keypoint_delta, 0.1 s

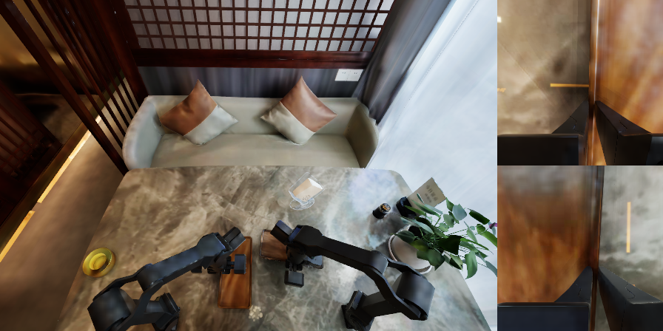R 177 845 215, 0 100 0, -18 0 -98, 4. L -87 848 190, 2 100 1, 100 -2 -2, 4. Camera 877, 1 78 63, 100 -2 0

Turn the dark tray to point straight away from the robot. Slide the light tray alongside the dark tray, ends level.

R506500501497500497503500505 L503500506497499501506499501
